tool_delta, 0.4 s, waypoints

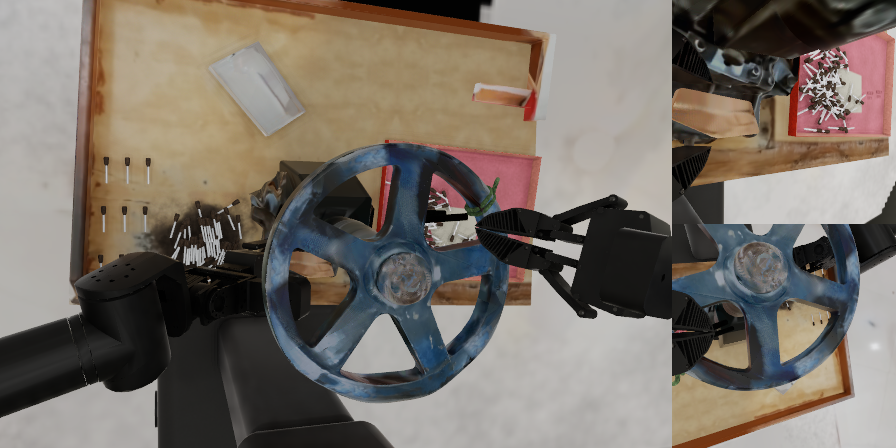R 295 456 -77, -42 90 10, 25 1 97, 0. L 184 837 -182, 71 70 -2, -4 1 -100, 53. Camera 905, 28 95 -13, 96 -29 0

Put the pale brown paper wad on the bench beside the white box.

R500500500500500500500 L500500506500500500464
